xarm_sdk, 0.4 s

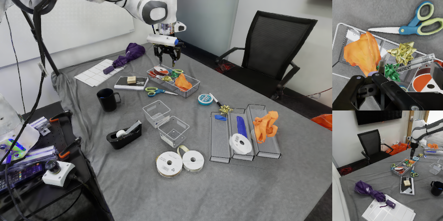R 739 -7 170, -3 4 -100, -52 85 4, 70. Camera 266 -730 624, 39 63 -68, 82 -57 -5
arm.set_servo_cartesian([739.4, -6.6, 170.1, 177.5, -0.2, -148.6])
arm.set_gripper_position(676)

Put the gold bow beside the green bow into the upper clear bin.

arm.set_servo_cartesian([742.0, -8.3, 165.2, 177.4, -0.6, -149.0])
arm.set_gripper_position(673)
